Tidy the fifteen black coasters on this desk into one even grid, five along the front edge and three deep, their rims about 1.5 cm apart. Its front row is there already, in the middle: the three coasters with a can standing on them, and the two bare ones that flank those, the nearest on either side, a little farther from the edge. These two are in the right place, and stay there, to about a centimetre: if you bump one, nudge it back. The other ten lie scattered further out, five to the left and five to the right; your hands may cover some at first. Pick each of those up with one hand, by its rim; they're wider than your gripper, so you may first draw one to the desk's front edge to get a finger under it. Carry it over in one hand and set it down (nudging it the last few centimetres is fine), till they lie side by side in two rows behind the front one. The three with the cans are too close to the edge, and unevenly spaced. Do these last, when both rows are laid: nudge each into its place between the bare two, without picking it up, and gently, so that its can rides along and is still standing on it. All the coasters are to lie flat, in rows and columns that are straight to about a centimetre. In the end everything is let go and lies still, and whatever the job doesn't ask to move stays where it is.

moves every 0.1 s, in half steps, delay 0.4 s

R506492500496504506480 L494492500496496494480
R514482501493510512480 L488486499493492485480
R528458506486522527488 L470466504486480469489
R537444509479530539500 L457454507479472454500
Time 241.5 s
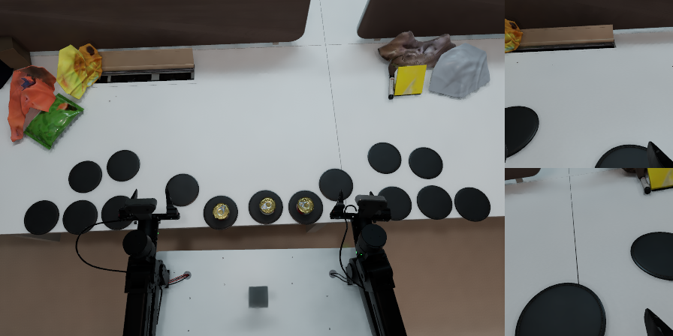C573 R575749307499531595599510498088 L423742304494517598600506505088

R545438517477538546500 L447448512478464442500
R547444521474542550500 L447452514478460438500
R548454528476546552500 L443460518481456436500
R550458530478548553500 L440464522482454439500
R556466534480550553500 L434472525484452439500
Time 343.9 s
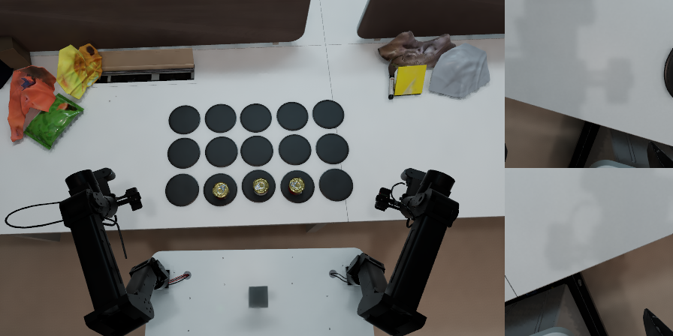C573 R602742294507598519595500468087 L401741289493598519594500535088

hold
hold
hold
hold
hold
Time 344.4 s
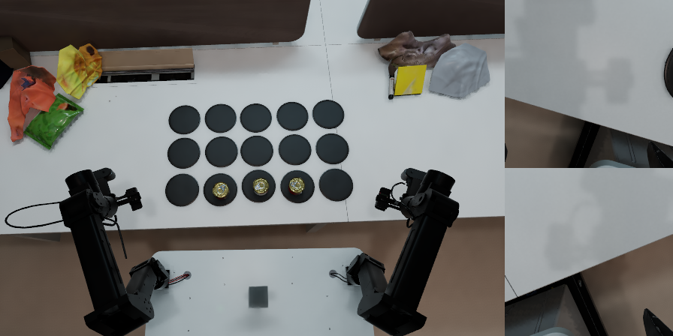C573 R602742294507598519595500468087 L401741289493598519594500535088

done
